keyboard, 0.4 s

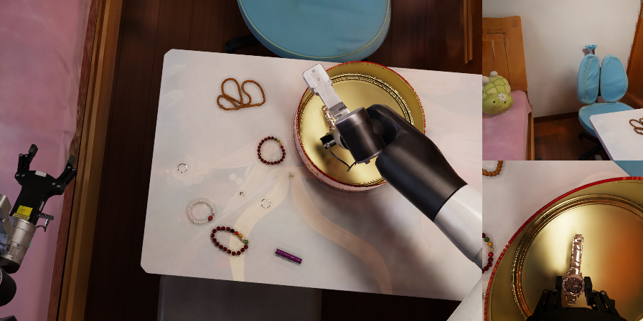R 206 1256 272, 1 97 24, 87 -13 48, 29. L -360 1121 194, 26 28 92, 96 -3 -26, 69. Camera 1303, 0 99 17, 100 0 0

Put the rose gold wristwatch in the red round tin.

R> d1 f11 w4 x29
